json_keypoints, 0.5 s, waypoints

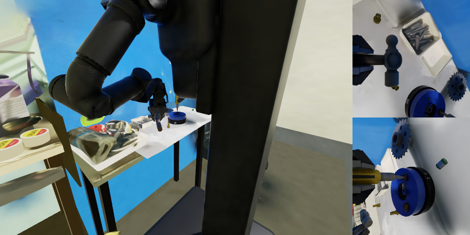R 267 -250 139, 34 62 -71, -88 47 0, 26. L 194 12 97, 42 -30 -85, -59 -81 0, 20. Camera -402 537 393, 62 -70 -35, -75 -66 0
{"right": {"points": [226.6, -324.8, 224.2, 287.0, -261.1, 139.3, 246.6, -239.4, 139.2]}, "left": {"points": [143.0, 48.8, 199.5, 181.7, -4.0, 96.9, 205.5, 28.4, 97.1]}}

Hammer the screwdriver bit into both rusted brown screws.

{"right": {"points": [225.7, -325.9, 222.9, 274.6, -256.6, 137.4, 257.0, -247.1, 137.4]}, "left": {"points": [150.0, 45.9, 209.0, 199.6, 0.3, 109.1, 211.3, 16.5, 109.6]}}
